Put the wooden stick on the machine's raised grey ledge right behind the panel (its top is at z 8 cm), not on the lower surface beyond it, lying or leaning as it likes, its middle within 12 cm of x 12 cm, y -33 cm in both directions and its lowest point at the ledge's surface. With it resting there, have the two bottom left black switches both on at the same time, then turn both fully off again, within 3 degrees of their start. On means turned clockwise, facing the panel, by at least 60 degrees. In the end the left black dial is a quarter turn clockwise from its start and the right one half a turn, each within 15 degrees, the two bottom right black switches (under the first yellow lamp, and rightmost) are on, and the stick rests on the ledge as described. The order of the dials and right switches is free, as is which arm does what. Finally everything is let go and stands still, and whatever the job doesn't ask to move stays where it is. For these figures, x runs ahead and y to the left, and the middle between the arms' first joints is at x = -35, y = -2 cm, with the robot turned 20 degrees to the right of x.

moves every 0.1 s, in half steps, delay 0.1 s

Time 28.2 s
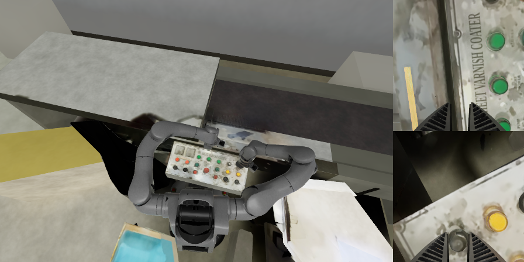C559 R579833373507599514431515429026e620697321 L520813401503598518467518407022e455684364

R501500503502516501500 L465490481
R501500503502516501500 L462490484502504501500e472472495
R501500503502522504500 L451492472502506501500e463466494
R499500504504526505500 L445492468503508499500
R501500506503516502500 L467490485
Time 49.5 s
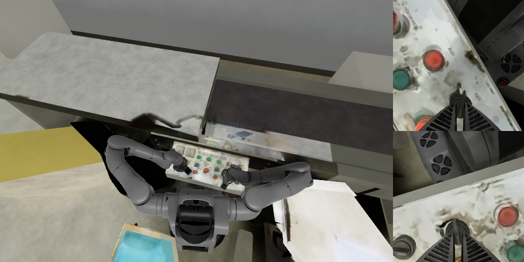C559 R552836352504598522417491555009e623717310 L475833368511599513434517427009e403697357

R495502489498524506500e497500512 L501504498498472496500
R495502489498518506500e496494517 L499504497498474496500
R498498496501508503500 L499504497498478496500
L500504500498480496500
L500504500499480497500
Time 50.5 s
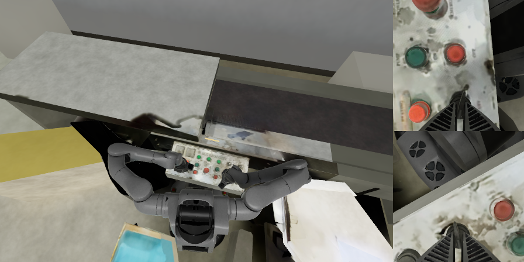C559 R551836351503598521427488568012e621717314 L475833367512598513469516406009e398709353

R498502499498500499508
hold
hold
R504502498
hold
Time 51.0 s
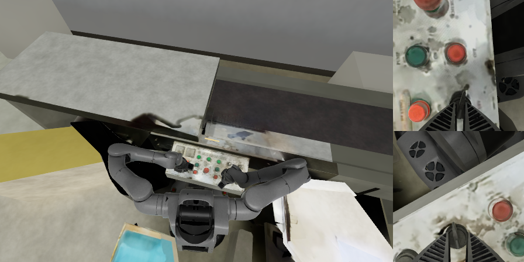C559 R551836351503598521427488568022e621717315 L475833368511598513469516406009e398710353

hold
hold
hold
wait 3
L500500500500500500515
L500500500500500500515
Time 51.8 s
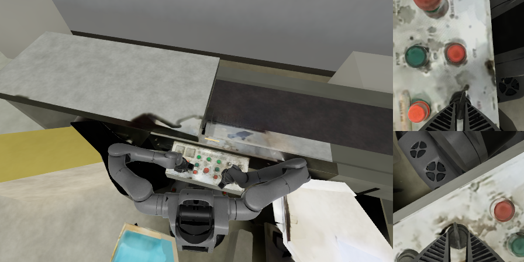C559 R551836351504598521427488568022e621716315 L475833367511598513469516406015e398710353

L500500500500500500509
hold
hold
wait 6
R499486497499484497500 L499486497502514504500
R500474493497470493500 L499472494506530506500
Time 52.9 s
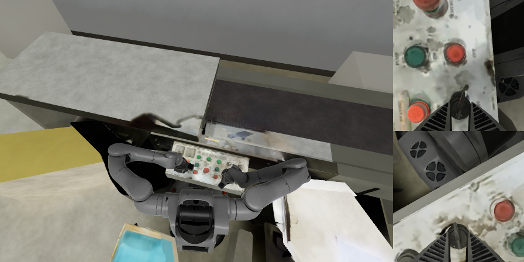C559 R551836350504598520426489567022e621716315 L475834367511599513467516407023e399709354

R501474498497462491500 L497464508507538507500
R508480503499460490500 L491470513507540507500
R517488500498460489500 L486474524508540506500
R522490500498460489500e502460501 L482474527508538506500
R526492501498460489500 L475476529510536507500
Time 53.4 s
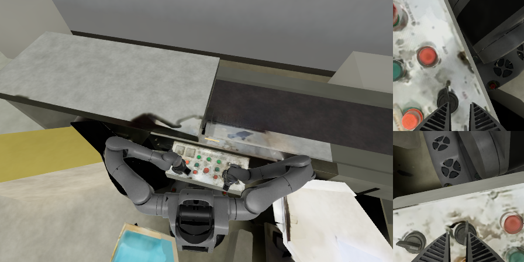C559 R554832348506598518409498541022e622707315 L471831364508599511438514423024e401696355

R528492502497460491500 L470480530510538507500
R532494500497460491500 L468484529507538507500
R533494501498460492500e509482472 L467484531507536507500
R533496501497460491500e511490469 L468486529507538507500
R535500495495462489500 L469488528507538507500
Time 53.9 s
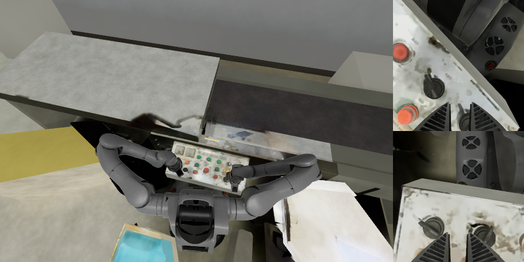C559 R561832347508598517400507507022e623699312 L462829367506599512415512449024e400685353

R533502493495462489500 L473492525506538509500
R531502494496462492500e505494486 L477494523506538509500
R528504497494460491500e506506484 L483498522506538509500e507486500
R524506492494462491500 L491502520504538508500e509492504
R516510494494464491500 L497510515503534507500
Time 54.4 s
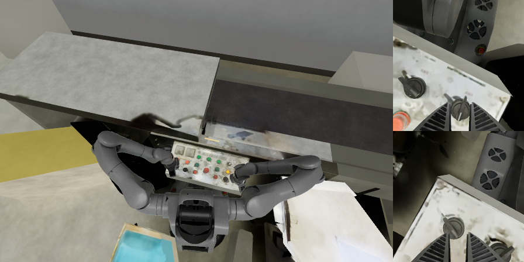C559 R569832346510598516404514474022e624697310 L456830370503599514402506481024e402679352

R512510493494468491500 L499512512503530507500
R509508497494474494500e501526498 L500512507502524504500
R506510494496476495500e507540486 L501510503502514501500e496512502
R508516488496480495500 L502506501e485516497
R504516491495480497500 L500504500
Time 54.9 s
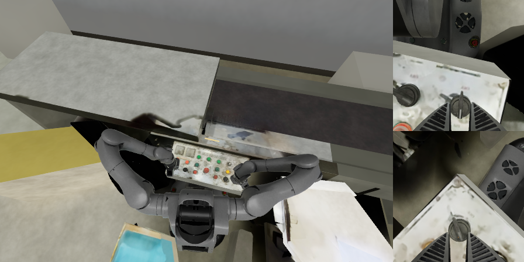C559 R570834346511598515414517452022e623699312 L456832373502599515400502502024e405678354

R502512497495480497500e499522504 L500504500
R504510501498486496500e503532492
R508514488
R506510492 L501500506
R504504498 L501500506e492508497
